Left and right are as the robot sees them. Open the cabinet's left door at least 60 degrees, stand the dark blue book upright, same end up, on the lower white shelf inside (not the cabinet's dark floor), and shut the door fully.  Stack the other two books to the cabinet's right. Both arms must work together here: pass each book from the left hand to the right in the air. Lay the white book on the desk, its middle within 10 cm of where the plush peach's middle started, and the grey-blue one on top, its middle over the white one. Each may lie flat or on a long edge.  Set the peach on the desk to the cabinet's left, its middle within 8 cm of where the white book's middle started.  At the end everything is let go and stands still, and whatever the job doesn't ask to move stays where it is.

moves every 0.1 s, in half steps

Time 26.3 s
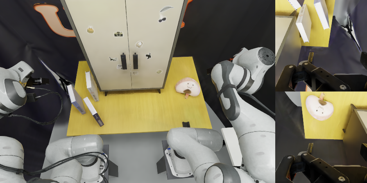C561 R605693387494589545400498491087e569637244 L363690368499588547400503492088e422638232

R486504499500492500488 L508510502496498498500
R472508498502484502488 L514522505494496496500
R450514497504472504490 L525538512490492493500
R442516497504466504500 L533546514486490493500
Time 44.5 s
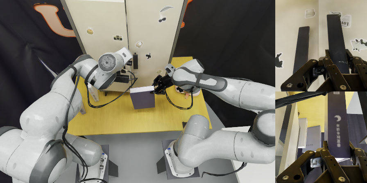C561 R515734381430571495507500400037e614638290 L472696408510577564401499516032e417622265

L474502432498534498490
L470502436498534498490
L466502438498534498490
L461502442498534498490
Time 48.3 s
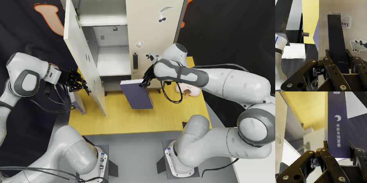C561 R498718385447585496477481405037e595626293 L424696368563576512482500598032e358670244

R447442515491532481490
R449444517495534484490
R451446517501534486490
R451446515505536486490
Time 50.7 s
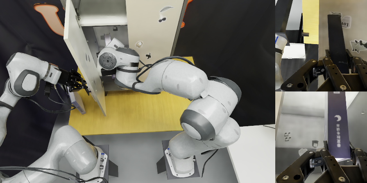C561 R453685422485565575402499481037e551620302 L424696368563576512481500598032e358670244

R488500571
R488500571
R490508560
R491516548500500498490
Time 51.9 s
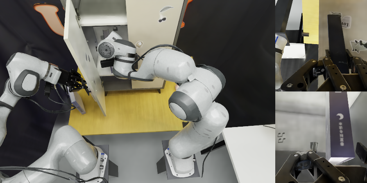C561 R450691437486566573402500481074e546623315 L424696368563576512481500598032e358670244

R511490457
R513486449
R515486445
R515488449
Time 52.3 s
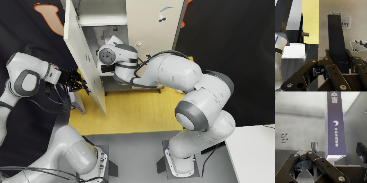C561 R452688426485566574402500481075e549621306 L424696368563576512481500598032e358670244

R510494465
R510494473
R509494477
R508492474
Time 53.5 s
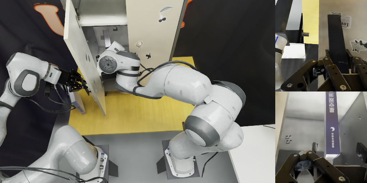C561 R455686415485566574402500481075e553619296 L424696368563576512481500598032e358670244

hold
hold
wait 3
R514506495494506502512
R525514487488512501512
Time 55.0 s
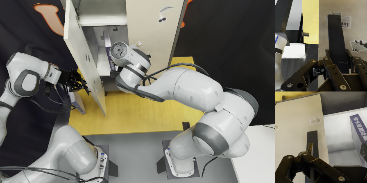C561 R480700405501588547402493517087e559619289 L424696368563576512481500598032e358669244

R559532481480512505500 L512500503500494500490
R559534483482510505500 L522500505500490500490
R559534485482510505500 L534500508502484500490
R559532487484508505500 L537500510502480500490
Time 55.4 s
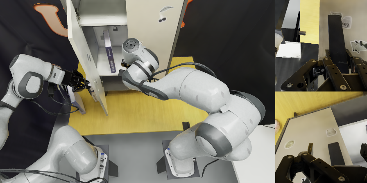C561 R493707402502594534404493526087e562619287 L428696368562577516473501596032e359669243

R559530491486506505500 L545500513502476500490
R561532492486504505500 L547500515502474500490
R558534493486502505500 L547500519502474500490
R558534497488500505500 L547500521502474500490
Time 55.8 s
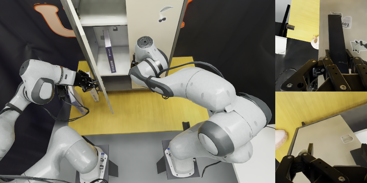C561 R504713401500597524405492530087e565619286 L437696370559577526458501591032e363667240

R560534500490498505500 L545500523502474502490
R560532502492498506500 L545500525502474502490
R558532505494496506500 L542500529502474502490
R558532505494494506500 L540500528502474500490
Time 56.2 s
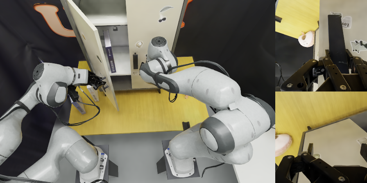C561 R518721401496599517404491528087e567619287 L448696375551577538439501579032e368658241

R558534507494492506500 L538500530502474500490
R557534511496492506500 L536500532502474502490
R555536515498490506500 L536500536502474502490
R555536513498488506500 L534500536502474502490
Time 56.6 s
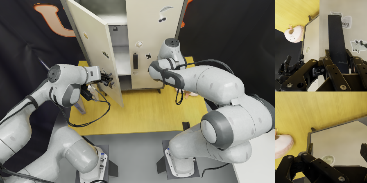C561 R530728403491599513403489522087e569619289 L456696382543577548425501566032e376646245

R557536515498486506500 L530500538502474502490
R557534517500486506500 L528500540500474502490
R555536521502486506500 L528500542500472502490
R555534521502484506500 L526500542500472502490
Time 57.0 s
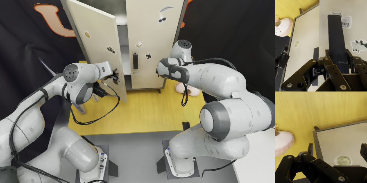C561 R542735407486598511402485511087e570619294 L463696389533577555414501550032e389634250

R555534521502482506500 L523500543500472502490
R555534525504480506500 L521500543500474502490
R553534525504480506500 L519500545500474502490
R553534525504482506500 L517500547502474502490
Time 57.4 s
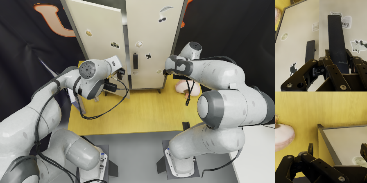C561 R554742411480598510402481496087e569620301 L468696398522577560406501533032e404626257

R555532525504482506500 L515500549502472502490
R555532525504482506500 L513500551500472502490
R553534525502480506500 L511500551500472502490
R552534527502480506500 L509500551500474502490
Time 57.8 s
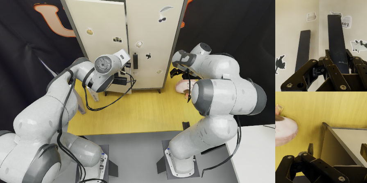C561 R566749416475596509404477482087e566621312 L471696408509577564401501514032e417622264

R554534527502480506500 L505500546500476502490
R555534525502478504500 L503502542500480502490
R555534525502478504500 L500502534500484502490
R552534529502478502500 L500502530500486502490
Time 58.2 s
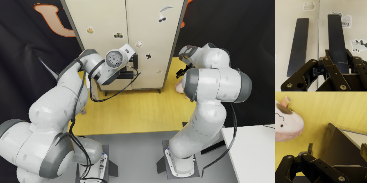C561 R576755420471596506409475468087e562624324 L473696415501576565400501501032e424620271

R554536529502476502500 L499502522498490502490
R552534529502476502500 L497502518498492502490
R552534529502474502500 L497500510500498502526
R500500500500500500500 L500500500500500500526
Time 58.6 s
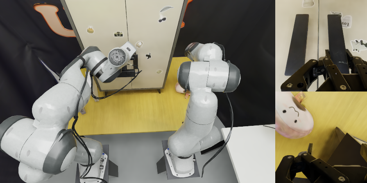C561 R588763426470595502416474453087e561631338 L473696417498576565400500496036e426620273

R500500500500500500500 L500500500500500500526
R496496496502492498500 L500506494498500500517
R522510503 L500506496498500500508
R506506500 L500506498
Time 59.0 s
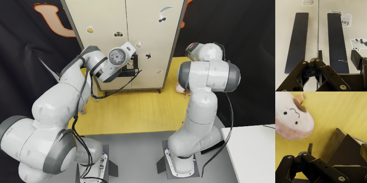C561 R588763425470595502417475451087e561632338 L473695417498576565400500496057e426620273

R494496504 L500506498
L500506498
L500504498
hold
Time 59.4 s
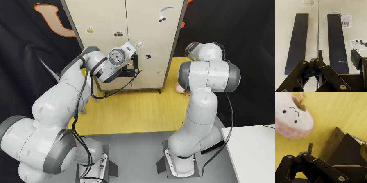C561 R587763426470595502416475451087e561632338 L473696417498576564400500496057e426620273

hold
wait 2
R508510504502494500500 L501492488
R515518509502490500500 L499484476
R529536518500484498500 L495472454
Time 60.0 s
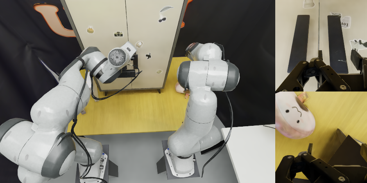C561 R589764426470595502418476448087e561632339 L473695415498577564400500497057e426620271

R535546526500478498500 L489468441500498498500
R536550530500476498500 L469482444496488494519
R538548528502476498500 L451496453494482492519
R537544526502476498500 L439510474493478490515
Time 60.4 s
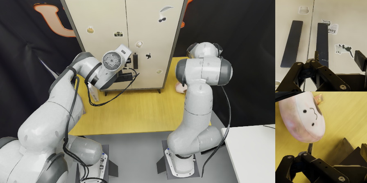C561 R598775431474596497430479432087e563642351 L466691404495579562401505486073e421623258

R537546526502474500500 L437518484493476488506
R536548528500474498500 L434522490493476488500
R538548528500476498500 L434522490493476488500
R537546526500476498500 L435520488493476488500
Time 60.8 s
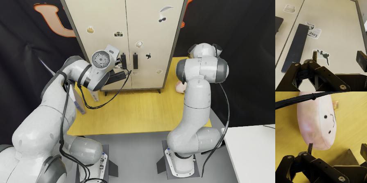C561 R605784436477597493442481421087e566651359 L454695402492582556405512470075e420624255

R539546526500476498500 L436520490493476488500
R535552524500478498500 L436520490493476488500
R527556522500480500500 L435520488493476488500
R511556511500488500500 L435520488493476488500
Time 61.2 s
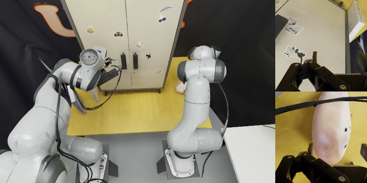C561 R612796440480597490456482412087e570662366 L438700400490587549415519450075e420625254

R502552504502494500500 L437520488493476488500
R492548500 L436522490493476490500
R488548499 L436520492493476490500
R490550497 L436522494491478487500
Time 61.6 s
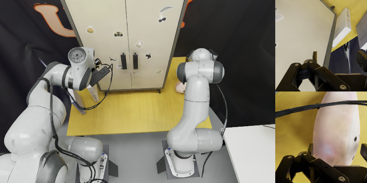C561 R611806439480598490458482411087e571668368 L424705397490590542428522434075e420625254

R490550499 L436524496491480487500
R492542502 L438526500491482487500
R494536502 L440528504491482487500
R496520502500502502460 L439530508489486487500
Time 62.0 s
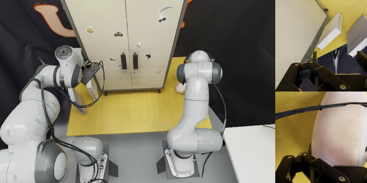C561 R609814439480598490458482411086e572672370 L411711397493594534440523423075e419623260

R498508502500502502460 L439530512487490487500
R500500504500500502460 L445530517487492487500
R498502502500500502460 L447532521487496487500e494486570
R498506500500500500460 L452536529485500487500
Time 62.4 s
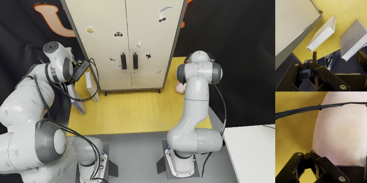C561 R609814439480597490458482411066e572673370 L399718400501597524446520418075e417620273

R498506500500500500460 L452538533485504487500
R498506500500500500460 L459538542485510489500
R498506500 L467536544487512489500
R498506500 L473536548487516489500
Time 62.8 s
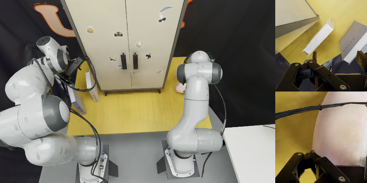C561 R609814439480597490458482411066e572673370 L391727408510599513441516421075e416620293

R498506500 L475538551485522487500
R498492500 L481536555485526489500
R498476500 L484534559487526489500
R487454489500500502490 L492532560488528491500
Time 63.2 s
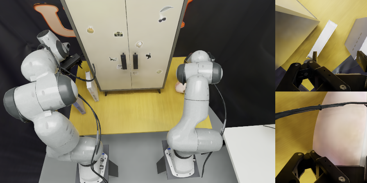C561 R609813439480597490458482411065e572672370 L389735418518598501430514430075e416625313

R479438479 L491534558489532489500
R468446460500498504490 L494532560488532491500
R459466451502496506490 L496532562488532491500
R453486445502496508490 L496530560488534491500
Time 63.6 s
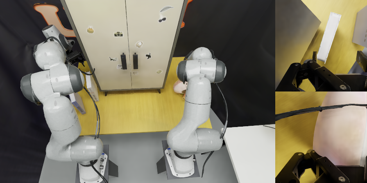C561 R603804432477597489460481411065e570661365 L388743430523597488416514448075e415636333

R457490453504498506490 L495528554490530491500
R474492472 L492516536494516496500
R477492477502500504490 L496510528494514496500
R477494479 L499508524494516496500
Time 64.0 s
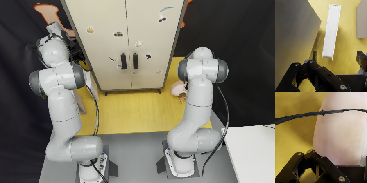C561 R596803425474596490461480410065e568655362 L388747438525594479409516463075e412647345

R477492477502498504490 L494514530494514498500
R483490481 L493514524496512500500
R485494485502500504490 L495504516496510500500
R489494487 L495502514496508498500
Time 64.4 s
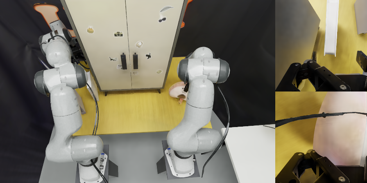C561 R591802421471595491463480409065e568652359 L388750444525593473406517472075e410657352

R490494491 L495506514498506498500
R490494491 L493506512498506500500
R488494491502498502490 L497504512498506500500
R489496489 L497504512496506500500
